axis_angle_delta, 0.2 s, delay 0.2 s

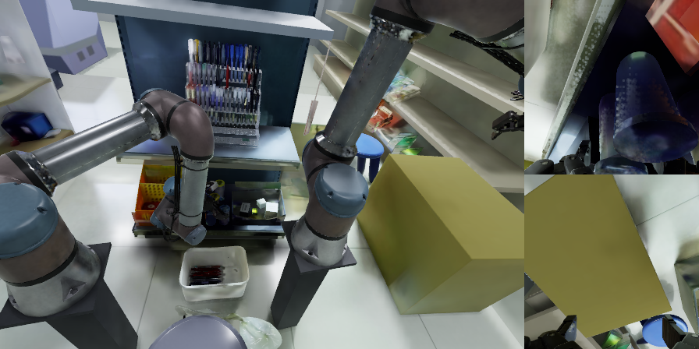R 97 -925 253, 36 -31 -88, 61 79 -3, 87. L 421 -102 -319, 15 -65 -74, 96 29 -6, 66. Camera -339 5 566, 73 -25 -64, -23 -97 12

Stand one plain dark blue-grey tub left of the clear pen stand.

right position: 0.0 0.0 0.0
left position: 0.0 -0.4 -1.0; rotation: 0.14 0.83 -0.54 0.1; gripper: 2.6
